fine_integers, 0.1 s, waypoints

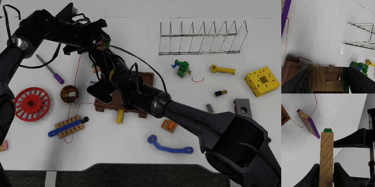R 421 107 180, 76 40 -52, 17 64 75, 18. L 479 128 166, 34 -53 -78, 18 -77 61, 49. Camera -7 -10 853, 42 1 -91, 2 -100 -1
42059,10663,18030,6444,21615,8873,1775,47872,12831,16614,24661,3689,3586,4913

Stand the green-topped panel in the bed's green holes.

42065,10655,18018,6531,21514,8921,0,47878,12812,16592,24760,3653,3581,683
